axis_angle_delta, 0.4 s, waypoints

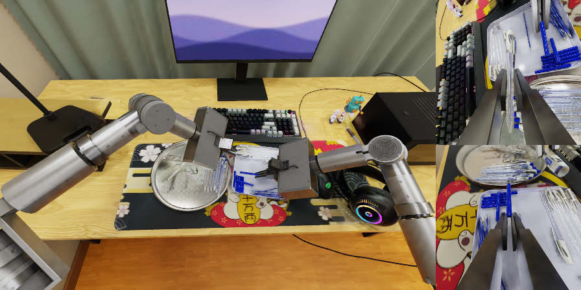R 553 -55 38, 14 70 -70, 98 -20 0, 4. L 618 28 70, 14 -65 -74, -90 22 -37, 8. Camera 287 71 567, 58 0 -81, 1 -100 0

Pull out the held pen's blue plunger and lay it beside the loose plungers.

right position: -0.1 1.4 -1.4; rotation: 0.67 -0.15 0.73 1.4; gripper: 0.0
left position: 0.1 0.3 -0.2; rotation: 0.92 -0.32 0.24 0.4; gripper: 0.0
